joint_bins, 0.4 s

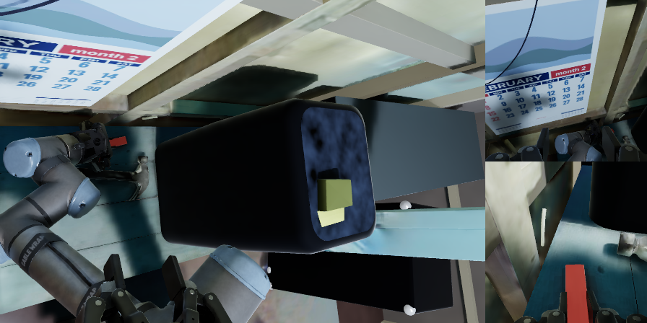R joints -54 -125 -105 -66 40 123, 612 -188 17, 22 -79 -57, -96 -27 0, 21. L joints -86 -63 -74 -85 80 9, 375 52 708, 73 -13 -67, -18 -98 -1, 54. Camera 429 209 1044, 10 -64 -76, -7 -76 64

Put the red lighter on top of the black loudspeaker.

131 157 122 106 128 126 1 128 128 128 128 128 128 157
